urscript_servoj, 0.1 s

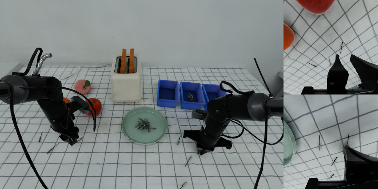R joints 22 104 -54 0 44 41, 279 -184 12, -1 0 -100, -30 -95 0, 2. L joints -4 102 -61 -1 55 37, 309 273 47, -4 1 -100, -66 -75 2, 38. Camera 18 37 513, 74 -2 -67, -2 -100 2
servoj([0.3773, 1.8234, -0.9509, 0.0062, 0.7667, 0.7168]) # right
rq_move(251) # right
servoj([-0.0669, 1.7795, -1.0694, -0.0185, 0.9543, 0.6501]) # left
rq_move(159) # left

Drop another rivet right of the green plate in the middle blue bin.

servoj([0.3472, 1.7913, -1.0567, -0.0211, 0.8731, 0.6578]) # right
rq_move(255) # right
